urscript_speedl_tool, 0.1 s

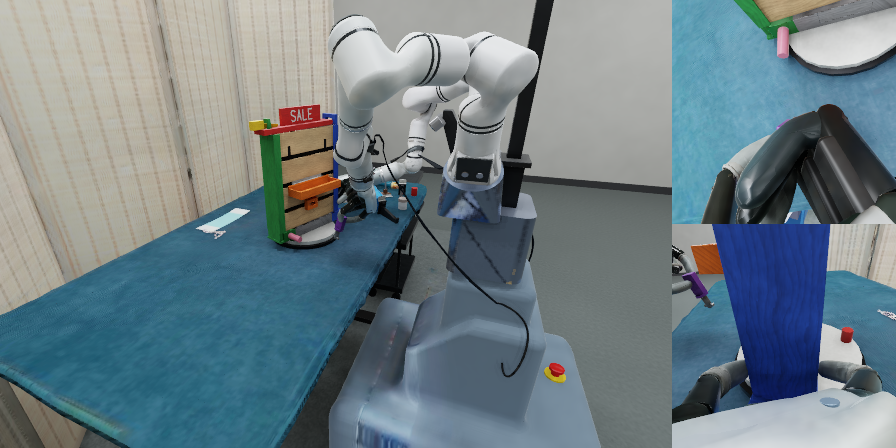R -22 400 1121, -50 25 -83, -85 5 52, 60, tips -4 84 135, -14 134 153, -15 87 76, -34 79 72, -51 80 66. L 13 364 854, -59 81 4, 60 41 69, 12, tips 0 95 116, 21 112 147, 21 87 84, 37 78 73, 54 80 67. Camera 486, 0 40 92, 100 1 0

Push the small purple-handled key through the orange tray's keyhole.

speedl(in_tool([0.000, 0.000, 0.000, 0.00, 0.00, 0.00]), a=5) # right
rq_move(119) # right
set_thumb([0.000, 0.000, 0.000]) # right
set_index([0.000, 0.000, 0.000]) # right
set_middle([0.000, 0.000, 0.000]) # right
set_ring([0.000, 0.000, 0.000]) # right
set_little([0.000, 0.000, 0.000]) # right
speedl(in_tool([0.043, 0.014, 0.005, 0.10, 0.53, 0.53]), a=5) # left
rq_move(255) # left
set_thumb([0.000, 0.000, 0.000]) # left
set_index([0.000, 0.000, 0.000]) # left
set_middle([0.000, 0.000, 0.000]) # left
set_ring([0.000, 0.000, 0.000]) # left
set_little([0.000, 0.000, 0.000]) # left
